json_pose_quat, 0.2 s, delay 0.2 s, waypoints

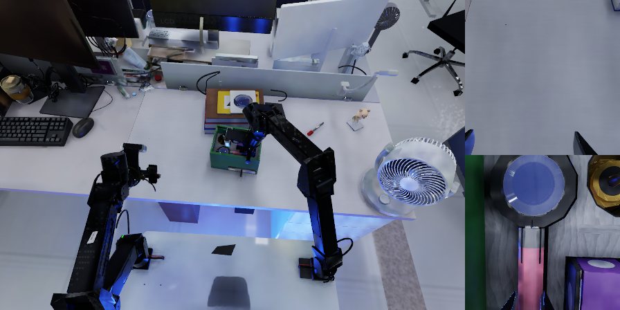R 393 -24 82, -1 32 -95, 99 -11 -4, 15. L 262 321 156, 70 -1 -72, -2 -100 -1, 68. Camera -137 9 932, 52 1 -85, 5 -100 2
{"right": {"position": [0.393, -0.024, 0.082], "rotation": [0.122, -0.738, -0.656, -0.103], "gripper": 0.015}, "left": {"position": [0.262, 0.321, 0.156], "rotation": [0.000, 0.926, -0.010, 0.377], "gripper": 0.068}}

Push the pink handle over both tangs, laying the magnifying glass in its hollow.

{"right": {"position": [0.394, -0.021, 0.081], "rotation": [0.118, -0.731, -0.663, -0.110], "gripper": 0.000}, "left": {"position": [0.263, 0.321, 0.156], "rotation": [0.004, 0.926, -0.015, 0.378]}}
